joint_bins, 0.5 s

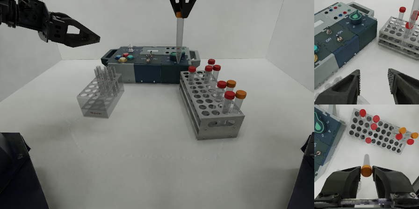R joints 41 8 1 -2 82 106, 301 -43 264, -1 -1 -100, -91 -42 2, 19. L joints 5 -20 67 85 -51 -45, 274 165 221, 55 -72 -42, -80 -59 -3, 31. Camera -117 8 313, 80 2 -60, 1 -100 -2

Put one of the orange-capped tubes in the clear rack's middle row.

148 147 103 127 134 131 24 76 94 140 104 170 108 122
